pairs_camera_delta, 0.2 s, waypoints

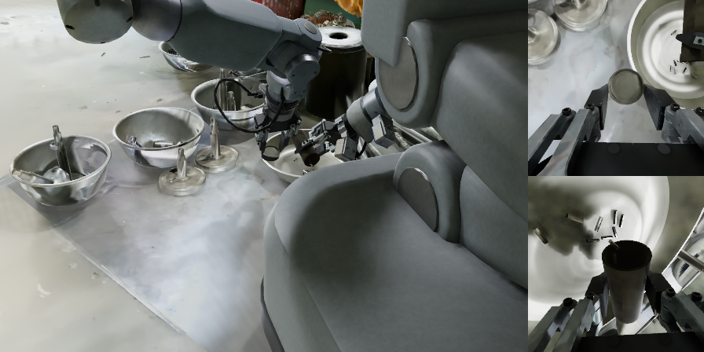R 94 -54 1367, -68 41 61, -73 -30 -61, 36. L 15 -54 1231, -12 56 82, 95 -17 26, 38. Camera 730, 0 -84 -54

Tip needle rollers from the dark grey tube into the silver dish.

R: position x=-2 y=-7 z=+6 rotation rx=+0.5 ry=+0.1 rz=+0.4 grip=-12 | L: position x=+0 y=+0 z=+0 rotation rx=+0.1 ry=+0.0 rz=+0.1 grip=-6
